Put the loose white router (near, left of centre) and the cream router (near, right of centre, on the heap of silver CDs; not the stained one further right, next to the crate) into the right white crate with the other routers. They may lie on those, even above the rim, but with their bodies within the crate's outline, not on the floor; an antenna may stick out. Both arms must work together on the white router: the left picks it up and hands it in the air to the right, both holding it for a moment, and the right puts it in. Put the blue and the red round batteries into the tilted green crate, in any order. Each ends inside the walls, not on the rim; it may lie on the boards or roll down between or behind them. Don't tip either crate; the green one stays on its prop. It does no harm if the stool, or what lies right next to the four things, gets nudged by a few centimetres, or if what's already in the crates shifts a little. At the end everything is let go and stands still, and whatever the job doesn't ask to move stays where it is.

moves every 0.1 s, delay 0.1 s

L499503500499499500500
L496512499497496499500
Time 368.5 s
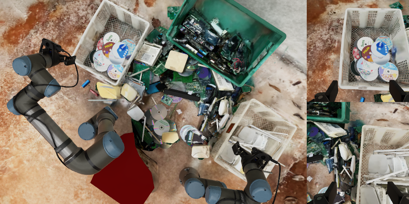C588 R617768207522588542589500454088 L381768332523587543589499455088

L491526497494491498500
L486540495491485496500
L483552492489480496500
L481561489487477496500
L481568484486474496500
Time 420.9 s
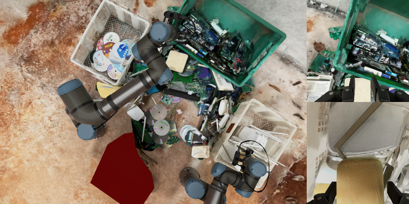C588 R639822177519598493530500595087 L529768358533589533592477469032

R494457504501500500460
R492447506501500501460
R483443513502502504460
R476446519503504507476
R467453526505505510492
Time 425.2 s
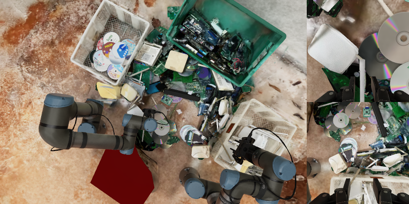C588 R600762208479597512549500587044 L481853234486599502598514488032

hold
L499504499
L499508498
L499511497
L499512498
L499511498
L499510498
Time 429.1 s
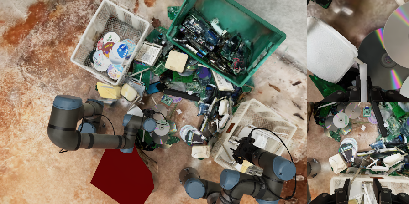C588 R600762208479597512549500587044 L479865233486599502598514488012

L503498511
L503486506
L503474502
L517459496499494499490
L529453490498488499490
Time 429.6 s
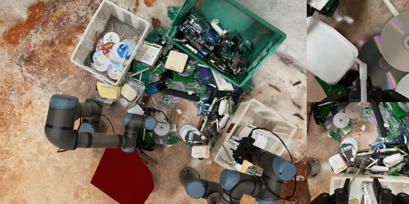C588 R600762208479597512549500587044 L481859235486599502598514488012

L539449486497482498490
L539448488497481499490
L538447497496479498490
L536446504496479499490
L533446513496478498490
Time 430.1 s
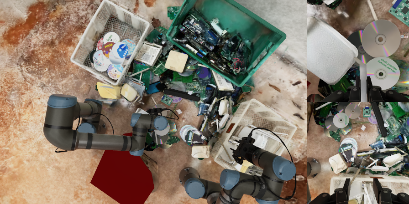C588 R600762208479597512549500587044 L498835232489599493598512515012

L532446517497478499490
L530447521497477498490
L530446521496477499490
L529447521496478498490
L530447521496478499490
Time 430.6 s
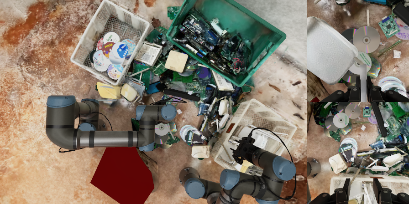C588 R600762208479597512549500587044 L512810240495599485587512548012

L530448521497478498490
L530448521496478499490
L524457517497482499490
L519465514497485499490
L510483507499492499490
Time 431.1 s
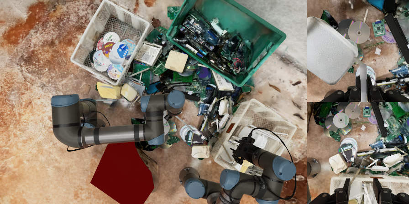C588 R600762208479597512549500587044 L525788249503598479567513573012

L504493504499497500490
hold
hold
hold
hold
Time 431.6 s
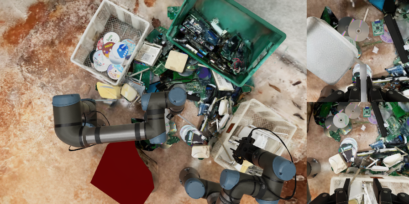C588 R600762208479597512549500587044 L526785250505597478564514576012

R497501503
R488502513502501501500
R474504527504503502500
R459505539506505504500
R445506545507505505500
R434506545507505507500
R426505541507505508500
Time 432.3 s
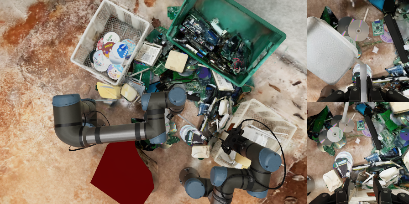C588 R584764223475595520554496584044 L526785250505597478564514576012

R423503534506505510500
R424502525505504510500
R432501517503503510500
R446501510502502509500
R466500505501502506500
